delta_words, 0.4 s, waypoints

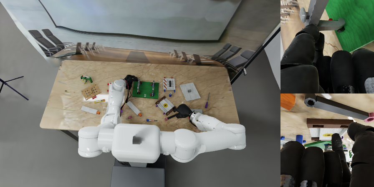R 264 1256 485, -69 72 -13, 30 12 -95, 23, tips 9 -130 187, 11 -162 188, -3 -130 114, 11 -124 105, 25 -126 96. L -32 1222 794, 97 3 22, -16 76 63, 0, tips 0 152 192, -7 147 178, -25 138 99, -4 131 97, 12 130 94. Camera 1308, -1 88 47, 100 1 0

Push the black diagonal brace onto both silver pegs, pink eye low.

R right 3 down 5 near 2 tipnear 1 tipleft 2 open 3t501499499l500500500 L right 0 tipaway 0t499500500i500500500
